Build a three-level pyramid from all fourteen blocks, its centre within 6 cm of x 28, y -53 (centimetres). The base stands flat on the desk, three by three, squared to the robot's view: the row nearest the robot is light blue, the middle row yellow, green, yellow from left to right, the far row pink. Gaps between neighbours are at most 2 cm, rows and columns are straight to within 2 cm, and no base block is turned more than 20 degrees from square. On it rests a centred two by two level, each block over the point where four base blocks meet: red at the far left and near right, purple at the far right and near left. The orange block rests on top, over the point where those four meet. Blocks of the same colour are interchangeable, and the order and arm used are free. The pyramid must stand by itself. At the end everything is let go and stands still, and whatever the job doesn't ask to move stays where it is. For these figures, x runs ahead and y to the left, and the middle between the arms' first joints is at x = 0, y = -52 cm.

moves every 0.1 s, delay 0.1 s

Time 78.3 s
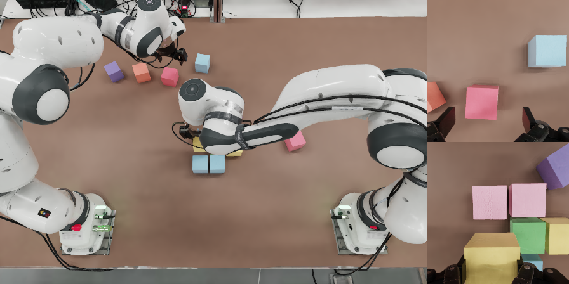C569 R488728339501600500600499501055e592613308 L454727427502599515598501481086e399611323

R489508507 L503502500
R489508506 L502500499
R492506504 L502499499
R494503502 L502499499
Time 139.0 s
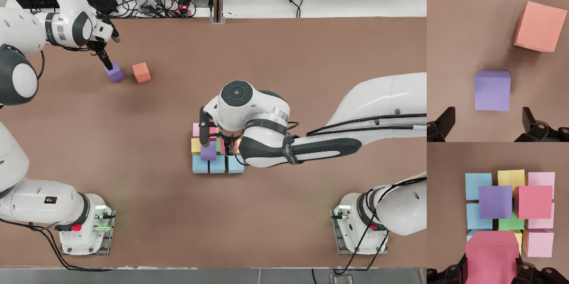C569 R512713331499600501499499600053e614595292 L380733432495600501554503416086e378609327

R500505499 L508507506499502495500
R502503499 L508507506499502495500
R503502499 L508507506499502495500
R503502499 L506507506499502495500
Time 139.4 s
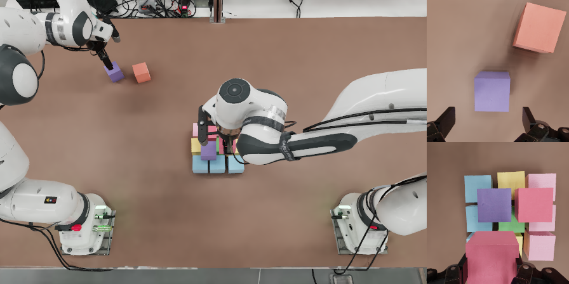C569 R511714331499600500499500600053e614595294 L381734432497600501553502415086e378610327

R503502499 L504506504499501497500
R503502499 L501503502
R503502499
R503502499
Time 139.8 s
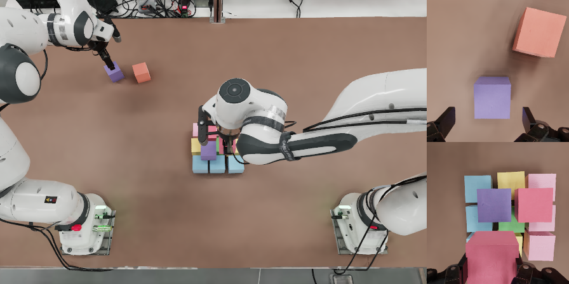C569 R511714331499600500499500600053e613595294 L382735434499600500553501415086e378611329

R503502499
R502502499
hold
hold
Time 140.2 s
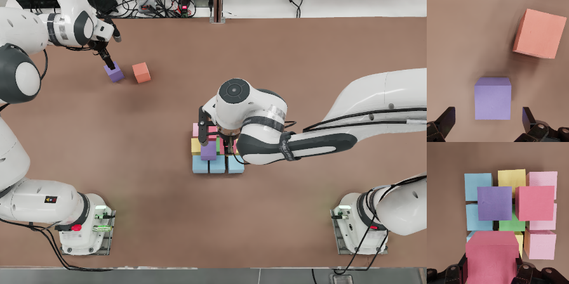C569 R512714331500600500499500600053e613595294 L382735434499600500553501415086e378611329

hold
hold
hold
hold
